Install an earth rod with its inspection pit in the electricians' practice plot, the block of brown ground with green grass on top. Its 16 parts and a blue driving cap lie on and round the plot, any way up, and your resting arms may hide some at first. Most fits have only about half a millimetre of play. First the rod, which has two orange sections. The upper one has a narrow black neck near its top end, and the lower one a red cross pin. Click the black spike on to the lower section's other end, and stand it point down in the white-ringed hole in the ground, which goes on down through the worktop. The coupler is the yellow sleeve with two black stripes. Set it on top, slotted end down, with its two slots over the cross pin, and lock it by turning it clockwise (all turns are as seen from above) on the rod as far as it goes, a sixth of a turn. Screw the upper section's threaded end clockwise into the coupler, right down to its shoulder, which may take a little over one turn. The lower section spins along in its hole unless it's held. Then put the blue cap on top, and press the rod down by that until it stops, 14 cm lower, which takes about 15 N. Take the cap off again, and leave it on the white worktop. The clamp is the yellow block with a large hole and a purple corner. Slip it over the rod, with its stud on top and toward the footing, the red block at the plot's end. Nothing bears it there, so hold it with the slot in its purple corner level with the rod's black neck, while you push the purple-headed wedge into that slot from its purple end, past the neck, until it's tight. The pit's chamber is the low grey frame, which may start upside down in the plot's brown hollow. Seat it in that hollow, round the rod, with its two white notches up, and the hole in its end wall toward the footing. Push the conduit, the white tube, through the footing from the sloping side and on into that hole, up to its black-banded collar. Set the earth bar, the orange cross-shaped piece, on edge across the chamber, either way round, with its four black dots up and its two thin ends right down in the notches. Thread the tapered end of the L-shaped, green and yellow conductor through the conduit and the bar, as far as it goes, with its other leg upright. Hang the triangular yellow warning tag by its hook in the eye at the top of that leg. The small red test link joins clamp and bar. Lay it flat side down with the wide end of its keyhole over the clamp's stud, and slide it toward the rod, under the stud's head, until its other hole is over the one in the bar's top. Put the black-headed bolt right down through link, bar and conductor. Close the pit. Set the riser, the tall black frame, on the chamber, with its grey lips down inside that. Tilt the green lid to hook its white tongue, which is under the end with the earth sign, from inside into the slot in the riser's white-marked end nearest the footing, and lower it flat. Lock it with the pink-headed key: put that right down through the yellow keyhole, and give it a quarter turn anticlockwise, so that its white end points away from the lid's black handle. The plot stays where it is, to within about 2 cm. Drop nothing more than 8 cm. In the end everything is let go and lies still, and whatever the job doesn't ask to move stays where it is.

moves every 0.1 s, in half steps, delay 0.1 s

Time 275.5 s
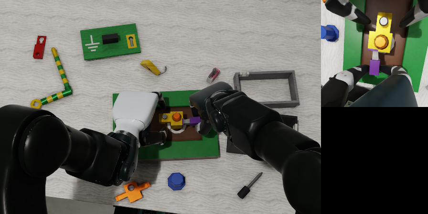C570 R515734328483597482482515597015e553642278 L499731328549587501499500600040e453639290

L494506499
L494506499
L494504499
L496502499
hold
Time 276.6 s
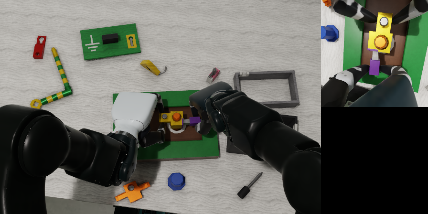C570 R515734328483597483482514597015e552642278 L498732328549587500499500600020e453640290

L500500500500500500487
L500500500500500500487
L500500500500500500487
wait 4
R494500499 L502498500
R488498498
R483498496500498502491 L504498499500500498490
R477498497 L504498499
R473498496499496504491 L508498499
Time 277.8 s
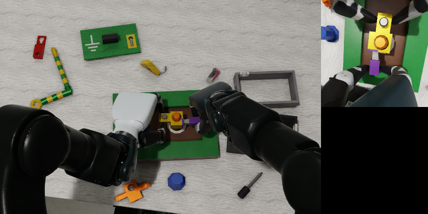C570 R515734328483597483483515597015e552642278 L498732328549587500499500600019e453640290

R469498494499494504491 L510496499500502498490
R465496493499494506491 L512496498
R459496493499494506491 L512496496499502496490
R455496492499492508491 L514494496
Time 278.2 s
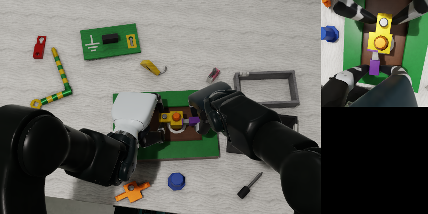C570 R515734328484597482483515597015e552642278 L498732328549587500499501600019e453640290

R450496491499492508491 L516492496499504496490
R446496491499492510491 L518492496501504494490
R440496490499492510491 L520494495501504494490
R436494488500490512491 L524492495499504494490
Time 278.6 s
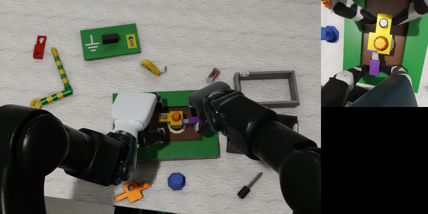C570 R515734328484597482483515597015e551642278 L498732328549587500499501600019e452640290

R432494487498490512491 L525490493499506494490
R434494487498490512491 L525492493501506494490
R434494487500490512491 L525492493499506494490
R434494487500490514491 L525492493499506494490
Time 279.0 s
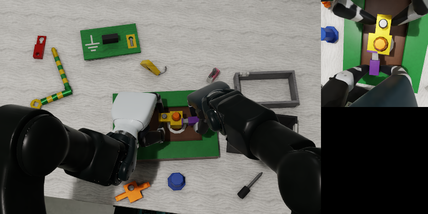C570 R515734328485597482483515597015e551642278 L498732328549587500499501600019e452640290

R436494486500490514491 L525492493499506494490
R436494486500490514491 L525492493501506494490
R436494486500490514491 L525492491499506494490
R436494486500490514491 L525492493499506494490
R436494486500490514491 L525492493501504492490
R436494488500490514491 L525492491499506494490
R434492487500490514491 L525492493499506494490
R434492487500488514491 L525490495501504492490
R433492485502488514491 L525492493501504494490
R433490485502488514491 L523492491499506494490
R431490483502488516491 L525492493499506494490
R431490483502488516491 L525492493501504494490
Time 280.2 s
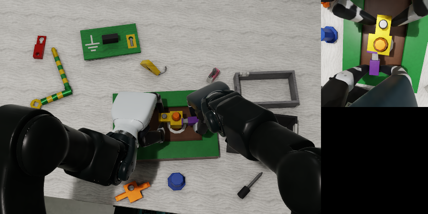C570 R514734328485598484483514598015e551642278 L498732328549587500499501600019e452640290

R431488483502488516491 L525492493501504492490
R431488483502488514491e478490499 L523492493499504494490
R431486481502488514491e478490499 L525492493499504494490
R431486481502486514491 L525490495501504494490
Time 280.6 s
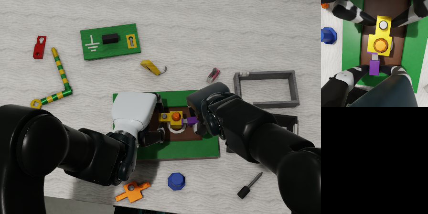C570 R514734328484598486484512598015e551641278 L498732328549587500499501600019e452640290

R433486481500486514491 L525492493499504494490
R433486481498486514491 L525492493499506494490
R433486481498488514491 L525492493499504494490
R433486481498488514491 L525492491499506494490
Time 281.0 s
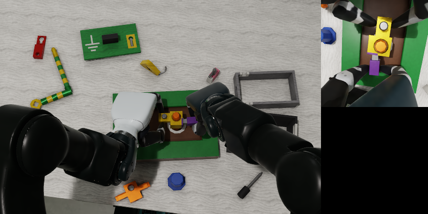C570 R514734328484598487483511598015e550641277 L498732328549587500499501600019e452640290

R433486481498488514491 L525492491499506494490
R433486483498486514491 L525492493499506494490
R433486483498486514491 L525492493499504494490
R433486481498486514491 L525492491499504494490
R431486481500486514491 L525492491499506494490
R429486481502486514491 L523492493499504494490
R427486480502486516491 L525492493501504494490
R427486480502486516491 L525492493501504494490
R425486480502484516491 L523492493499504494490
R422486478502484516491 L523492493499506494490
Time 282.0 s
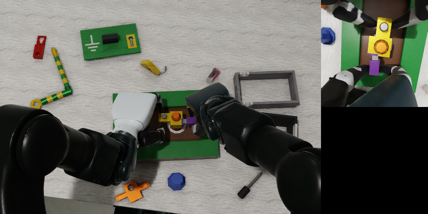C570 R513734328485598489483508598015e550640277 L498732328549587500499501600019e452640290

R420486478502484518491 L525492493499504494490
R418486479502484518491 L525492493499504494490
R416486479502482518491e474492500 L523492493499504494490
R416486477502482518491e472492500 L525492493499506494490
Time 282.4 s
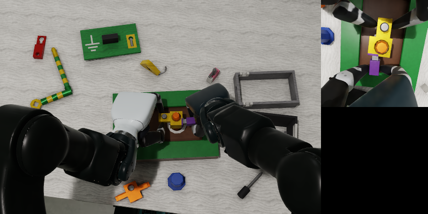C570 R513734328484598491483506598015e550640277 L498732328549587500499501600019e452640290

R414486477500482516491 L525492493499506494490
R414486477498482516491 L523492491499504494490
R416486477498482518491 L523492491499504494490
R416486479498482518491 L523492493499504494490
